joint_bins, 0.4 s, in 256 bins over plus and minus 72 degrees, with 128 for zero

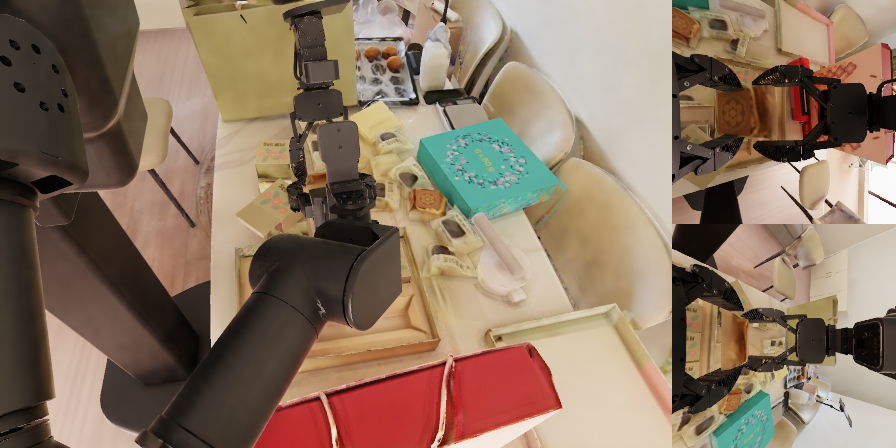R joints -22 -64 44 -130 -35 22 42, 300 -37 309, -3 85 -53, 100 3 0, 86. L joints -85 50 -99 -132 69 46 -6, 303 -11 287, 2 -60 -80, -100 -3 0, 65. Camera 243 -513 838, 9 59 -80, 99 -15 0

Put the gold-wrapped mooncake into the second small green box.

128 128 128 127 128 130 127 170 128 128 128 128 128 128 128 140
